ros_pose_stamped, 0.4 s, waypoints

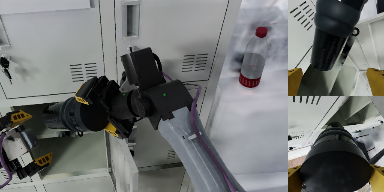R 249 -63 532, 43 66 -62, -30 -55 -78, 87. L 245 79 466, 59 -76 -26, -76 -41 -50, 93. Camera -230 -77 1112, 66 -13 -74, -16 -99 3
right_pose: {position: {x: 0.2486, y: -0.0628, z: 0.5322}, orientation: {x: -0.869, y: 0.234, z: -0.133, w: 0.416}}
right_gripper: {position: 0.0875}
left_pose: {position: {x: 0.2448, y: 0.0789, z: 0.4659}, orientation: {x: 0.591, y: -0.532, z: 0.596, w: 0.110}}
left_gripper: {position: 0.0929}

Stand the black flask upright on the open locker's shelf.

right_pose: {position: {x: 0.2485, y: -0.0609, z: 0.5149}, orientation: {x: -0.892, y: 0.238, z: -0.104, w: 0.369}}
right_gripper: {position: 0.0475}
left_pose: {position: {x: 0.2463, y: 0.0752, z: 0.4558}, orientation: {x: 0.528, y: -0.601, z: 0.595, w: 0.073}}
left_gripper: {position: 0.0930}
